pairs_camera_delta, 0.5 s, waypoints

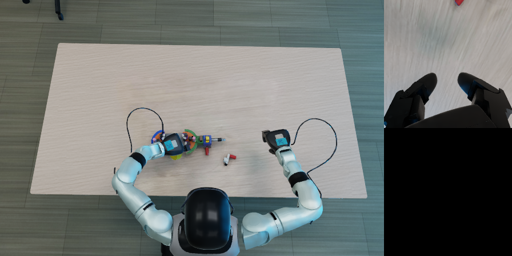R 314 71 1083, -3 28 96, -42 -88 25, 31, tips -11 63 126, -11 100 124, -47 42 56. L -70 104 1128, 2 32 95, 99 -16 3, 56, tips 14 47 128, 16 113 132, 46 40 54. Camera 1200, 1 -30 -95

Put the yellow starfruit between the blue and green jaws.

R: position x=+0 y=+0 z=+0 rotation rx=+0.1 ry=+0.0 rz=+0.0 grip=+5 thumb thumb_x=+0 thumb_y=+0 thumb_z=+0 index index_x=+0 index_y=-1 index_z=+0 middle middle_x=+0 middle_y=+0 middle_z=+0 | L: position x=-1 y=-7 z=+4 rotation rx=+1.2 ry=+0.3 rz=-0.7 grip=-43 index index_x=+0 index_y=+0 index_z=+0
